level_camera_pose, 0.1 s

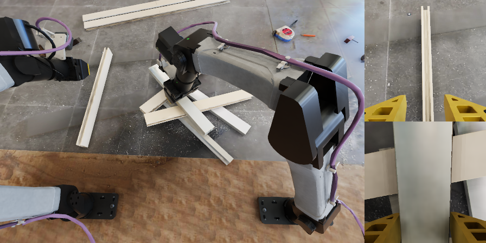R -23 502 293, -19 98 10, 80 10 59, 40. L -354 437 360, 6 77 64, 100 -2 -7, 31. Camera 578, -2 93 36, 100 2 0
R494625323481598510580510559040 L412609340506577564600498493031

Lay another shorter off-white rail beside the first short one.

R495623323481598510580509559023 L411607340505578563600498495031
